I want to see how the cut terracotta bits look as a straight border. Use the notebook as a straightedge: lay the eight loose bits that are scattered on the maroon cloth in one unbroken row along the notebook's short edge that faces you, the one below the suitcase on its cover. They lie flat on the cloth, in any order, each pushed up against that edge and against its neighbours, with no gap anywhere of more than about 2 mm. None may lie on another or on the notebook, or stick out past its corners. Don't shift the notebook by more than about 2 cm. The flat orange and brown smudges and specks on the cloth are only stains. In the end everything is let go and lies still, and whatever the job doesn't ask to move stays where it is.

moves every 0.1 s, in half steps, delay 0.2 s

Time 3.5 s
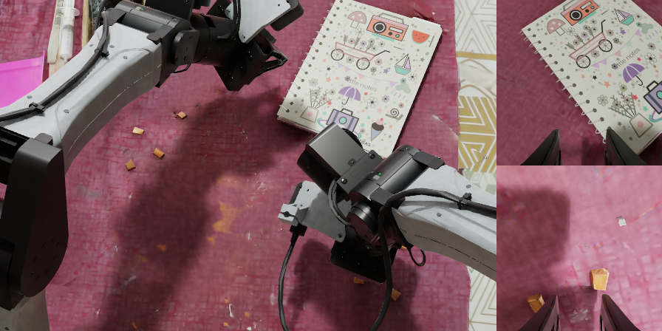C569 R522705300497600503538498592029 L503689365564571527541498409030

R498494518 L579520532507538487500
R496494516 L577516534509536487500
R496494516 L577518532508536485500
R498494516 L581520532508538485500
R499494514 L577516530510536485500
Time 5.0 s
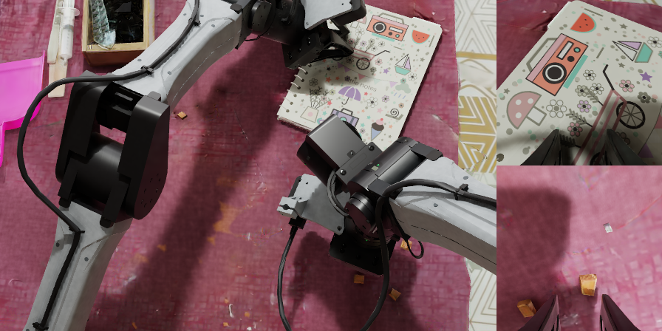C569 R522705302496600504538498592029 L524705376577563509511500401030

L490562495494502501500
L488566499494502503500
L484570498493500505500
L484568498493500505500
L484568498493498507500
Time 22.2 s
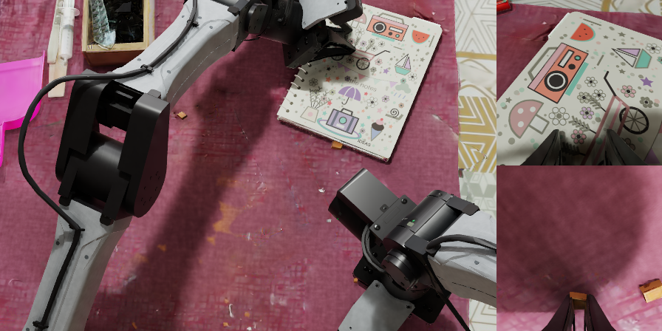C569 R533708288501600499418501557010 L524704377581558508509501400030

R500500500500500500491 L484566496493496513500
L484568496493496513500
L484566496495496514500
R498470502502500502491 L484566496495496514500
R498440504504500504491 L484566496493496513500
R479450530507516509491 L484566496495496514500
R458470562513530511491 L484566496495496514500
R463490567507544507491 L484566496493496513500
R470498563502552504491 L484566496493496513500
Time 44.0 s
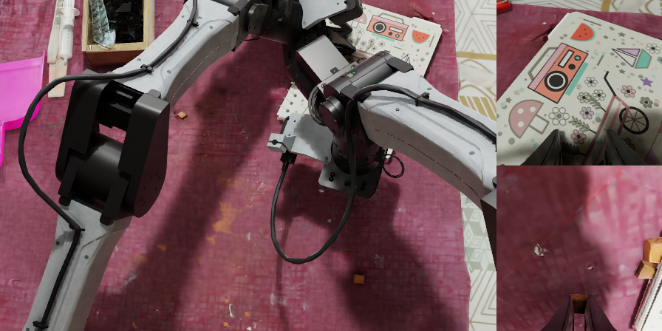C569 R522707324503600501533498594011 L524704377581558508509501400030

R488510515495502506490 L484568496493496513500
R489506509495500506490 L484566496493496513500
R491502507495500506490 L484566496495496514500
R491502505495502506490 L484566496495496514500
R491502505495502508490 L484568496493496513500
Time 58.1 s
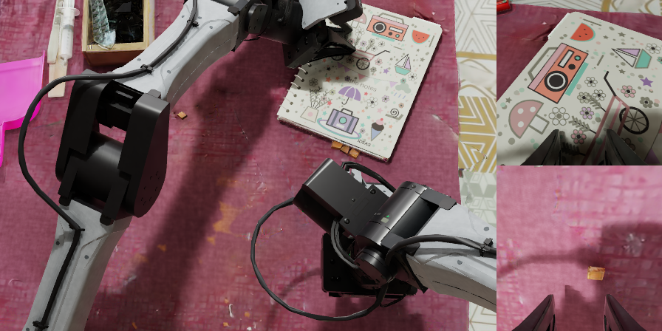C569 R519701289489599503599511491034 L524704377581558508509501400030

R503518510499508492500 L484566496493496513500
R501510514501502494500 L484566496495496514500
R501508514 L484566496495496514500
R503510514501500494500 L484566496493496513500
R503512512 L484566496493496513500
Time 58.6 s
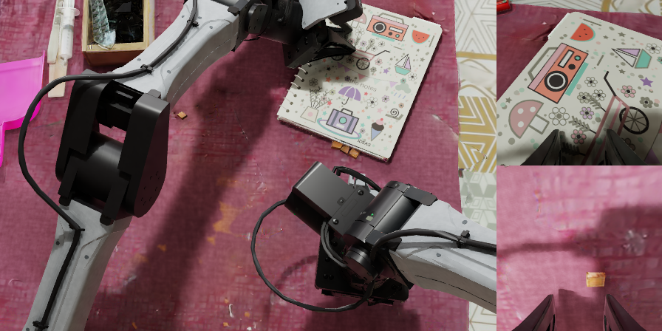C569 R518705290493600499599506484034 L524704377581558508509501400030

R505510509499498492500 L484566496495496514500
R510510503497496492500 L484566496495496514500
R508504503499496494500 L484568496493496513500
R508502501500496496500 L484566496493496513500
R506500501502496496500 L484566496495496514500
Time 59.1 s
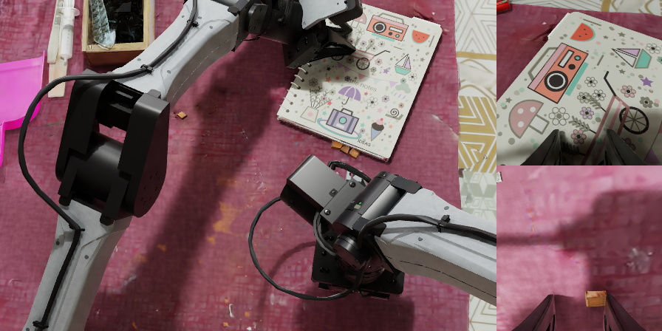C569 R519708292496600497598503483034 L524704377581558508509501400030

R506500501502494496500 L484566496495496514500
R506500501502496496500 L484566496493496513500
R506500501502496496500 L484566496493496513500
R506500501502496496500 L484566496495496514500
R506500501502496496500 L484566496495496514500
R506500501502496496500 L484568496493496513500
R506500501502496496500 L484566496493496513500
R504500500 L484566496495496514500
L484566496495496514500
L484568496493496513500
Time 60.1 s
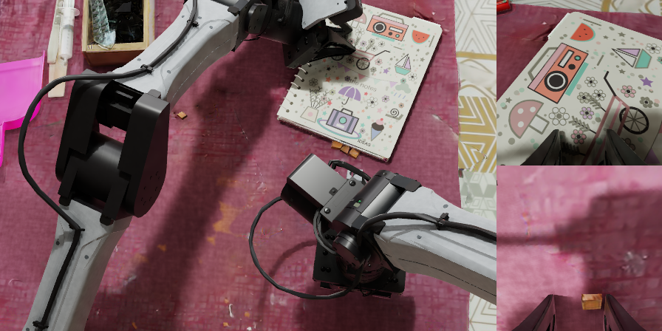C569 R519708292498600497599502484034 L524704377581558508509501400030

L484566496493496513500
L484566496495496514500
R500500498500500500466 L484566496495496514500
R500500498500500500466 L484566496493496513500
R500500498500500500490 L484566496493496513500
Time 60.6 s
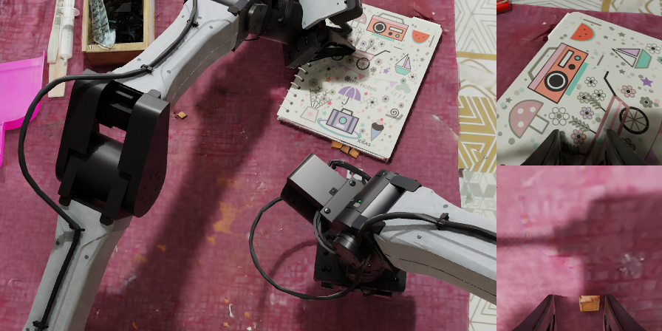C569 R520708292498600498599501484010 L524704377581558508509501400030

R500500498500500500491 L484566496495496514500
R500500498500500500491 L484566496495496514500
R500500498500500500491 L484566496493496513500
L484566496493496513500
L484566496495496514500
R500468500502500502491 L484566496495496514500
R500436502503500506491 L484566496493496513500
R494444520505484507491 L484568496493496513500
R486466539507468509491 L484566496495496514500
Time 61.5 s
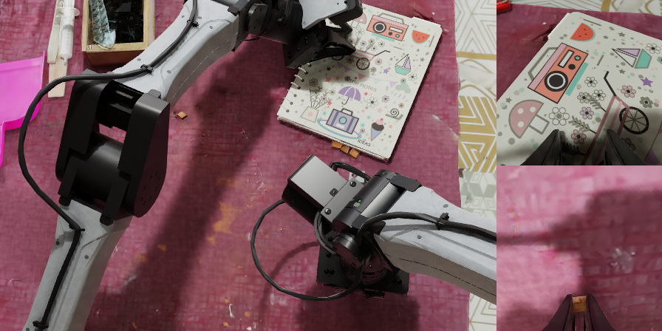C569 R522705290501600495599498485010 L524704377581558508509501400030

R494490542504456504491 L484566496495496514500
R504500541502450500491 L484566496493496513500
R502502542502446500491 L484566496493496513500
R502500542504444500491 L484566496495496514500
R502500542504444500491 L484566496495496514500
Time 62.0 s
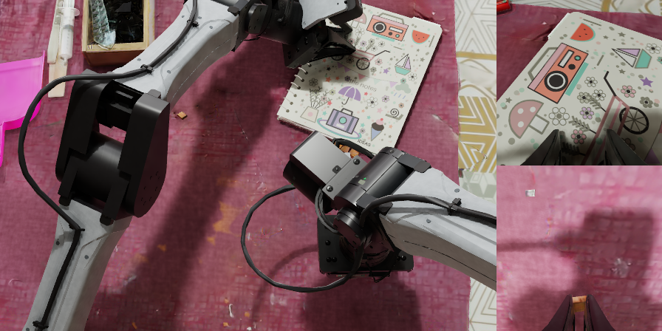C569 R520702297499600498599501511010 L524704377581558508509501400030

R504500543504444500491 L484566496493496513500
R502498544504444502491 L484566496493496513500
R504498545504444502491 L484566496495496514500
R502498544504444502491 L484566496495496514500
R502500544504444502491 L484566496493496513500
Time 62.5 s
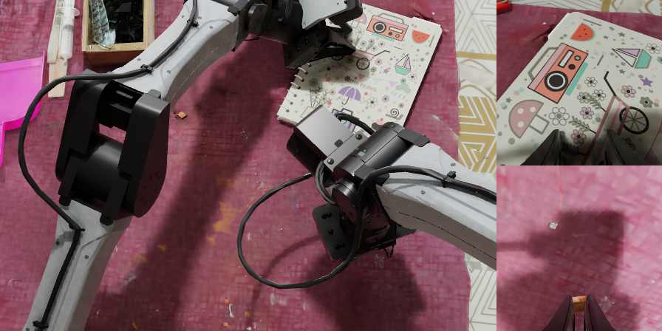C569 R521702303499600499591501541010 L524704377581558508509501400030

R502500544504444502491 L484566496493496513500
R504500543504444502491 L484566496495496514500
R504500545504442502491 L484566496495496514500
R504500545504442502491 L484566496493496513500
R502500544504442502491 L484568496493496513500
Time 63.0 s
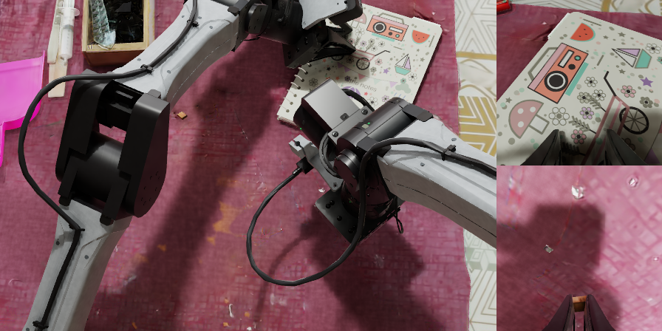C569 R522703311499600500570501571010 L524704377581558508509501400030

R502500542502444502491 L484566496495496514500
R502502542502444502491 L484566496495496514500
R502502544504444504491 L484568496493496513500
R500510538500460504491 L484566496493496513500
R497514532498474502491 L484566496495496514500
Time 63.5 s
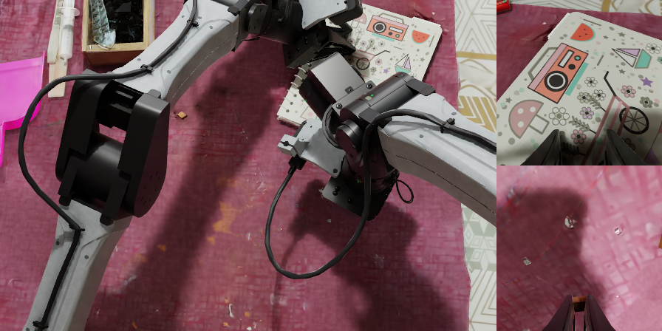C569 R523703319498600502543499590010 L524704377581558508509501400030

R493518525496486502491 L484566496495496514500
R494516521496494502491 L484566496493496513500
R496512522 L484566496495496514500
R496512522496500504491 L484566496495496514500
R498512520 L484566496493496513500
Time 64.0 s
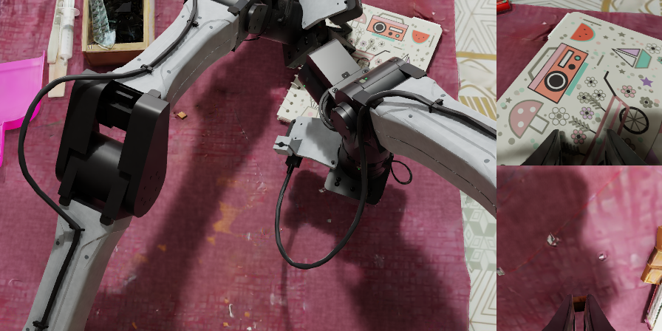C569 R522706323499600500535500594010 L524704377581558508509501400030

R496512520494502501491 L484566496495496514500
R496508516 L484566496495496514500
R497506514 L484568496493496513500
R499502508 L484566496493496513500
R499502508 L484566496495496514500
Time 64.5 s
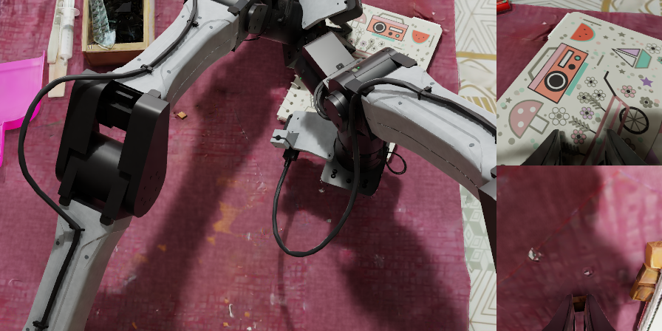C569 R522708325500600498535501594010 L524704377581558508509501400030

R499502508 L484566496495496514500
R499502508 L484568496493496513500
R499502506 L484566496493496513500
R499502506 L484566496495496514500
R500502504 L484566496495496514500
R498502504 L484566496493496513500
R498502504 L484566496493496513500
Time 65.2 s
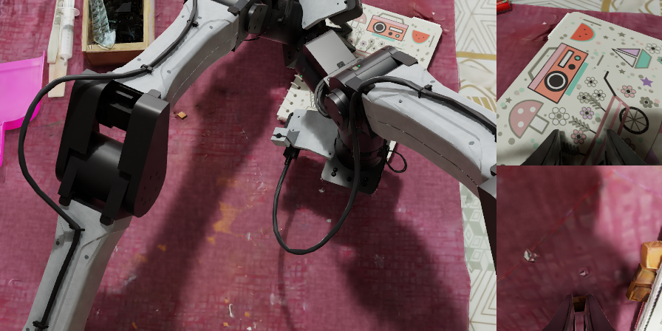C569 R522708325500600498535501594010 L524704377581558508509501400030

L484566496495496514500
L484566496495496514500
L484566496493496513500
L484566496493496513500
L484566496495496514500
L484566496495496514500
L484566496493496513500
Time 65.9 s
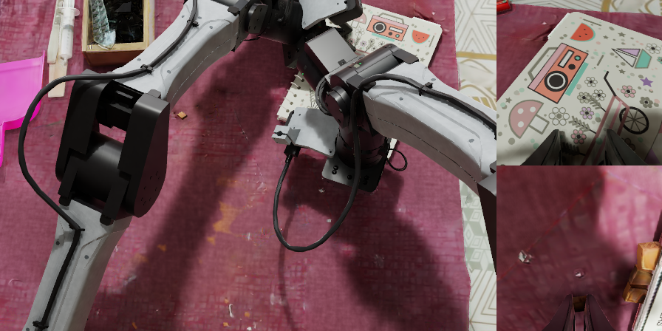C569 R522708326500600498536502593010 L524704377581558508509501400030

L484566496493496513500
L484566496495496514500
L484566496495496514500
R502500500500500500520 L484566496493496513500
R502500500500500500520 L484566496493496513500
R500500500500500500514 L484566496495496514500
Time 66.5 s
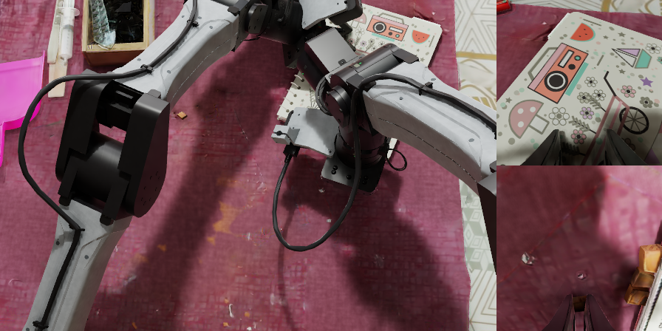C569 R522708326499600497536503593021 L524704377581558508509501400030

L484566496495496514500
L484566496493496513500
L484566496493496513500
R500468504504500502500 L484566496495496514500
R497436506510500505500 L484566496495496514500
R491446485511500507500 L484566496493496513500
R484460462515502508500 L484568496493496513500
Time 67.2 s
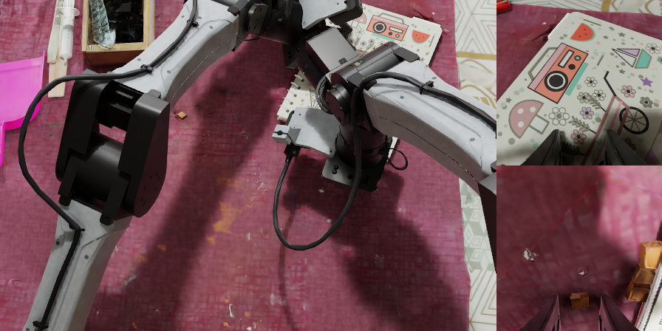C569 R522706325499600497536503593029 L524704377581558508509501400030

R482478436513504507500 L484566496495496514500
R480496422508506503500 L484566496495496514500
R488498441506506501500 L484566496495496514500
R498504478500508498500 L484566496493496513500
R505510507498510496500 L484566496493496513500
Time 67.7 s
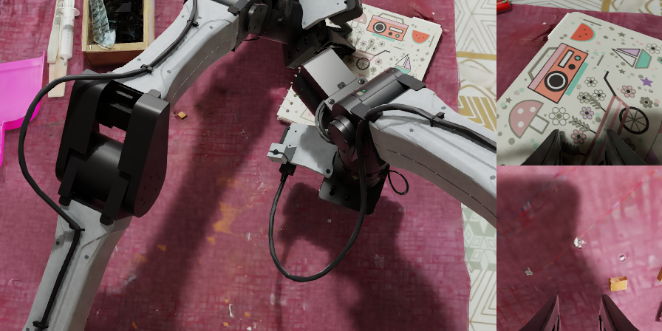C569 R519704316496600501536500593029 L524704377581558508509501400030

R506516517497508494500 L484566496495496514500
R505514515497506494500 L484566496495496514500
R507510511499506494500 L484566496493496513500
R503506512 L484566496495496514500
R505504515 L484566496495496514500
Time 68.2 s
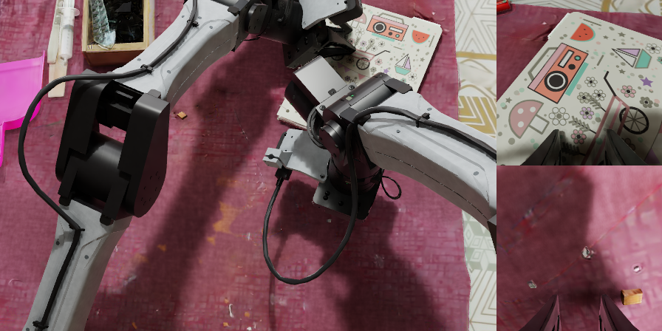C569 R519707317498600498538502593029 L524704377581558508509501400030

R508504517 L484566496493496513500
R514502518 L484566496493496513500
R514500519 L484566496495496514500
R516498518 L484566496495496514500
R515498516 L484568496493496513500
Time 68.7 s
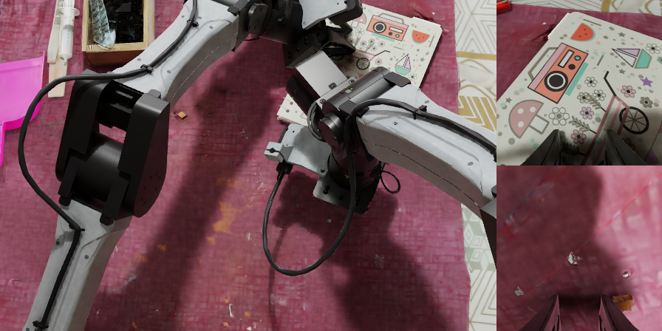C569 R520708320498600498540502592029 L524704377581558508509501400030

R511498511 L484566496493496513500
R507500507 L484566496495496514500
R508500505 L484566496495496514500
R506500505 L484566496493496513500
R506500505 L484566496493496513500
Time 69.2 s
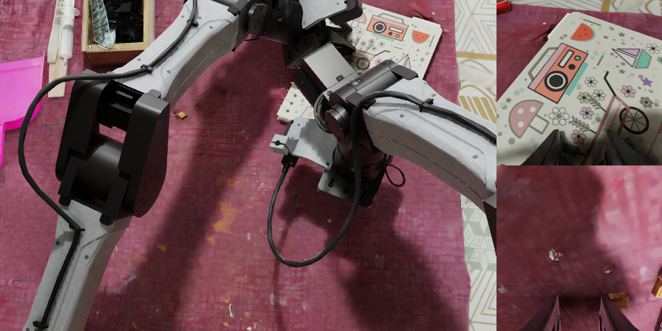C569 R521708321498600498540502592029 L524704377581558508509501400030

R506498505 L484566496495496514500
R506498505 L484566496495496514500
R506498505 L484566496493496513500
R506500503 L484566496493496513500
R506500503 L484566496495496514500
R506500503 L484566496495496514500
R506500503 L484566496493496513500
R506500503 L484568496493496513500
R506500503 L484566496495496514500
R506500503 L484566496495496514500
R504500500 L484566496493496513500
L484568496493496513500
L484566496495496514500
R503502506498510498500 L484566496495496514500
